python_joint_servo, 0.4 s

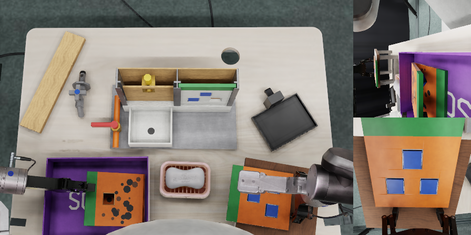R joints 70 75 -111 -129 23 59 30, 211 -263 119, 0 0 -100, 99 -16 0, 68. L joints -56 54 126 -66 69 -23 61, 240 205 72, -7 -92 -39, 0 39 -92, 29. Camera 145 -1 1092, 25 0 -97, -1 -100 0
right.servo_j([1.229, 1.309, -1.939, -2.257, 0.403, 1.027, 0.519])
right.gripper.move(0.068)
left.servo_j([-0.980, 0.942, 2.204, -1.149, 1.213, -0.397, 1.058])
left.gripper.move(0.029)

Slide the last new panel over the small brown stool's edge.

right.gripper.move(0.069)
left.servo_j([-1.089, 1.046, 2.206, -1.373, 1.180, -0.441, 0.714])
left.gripper.move(0.030)
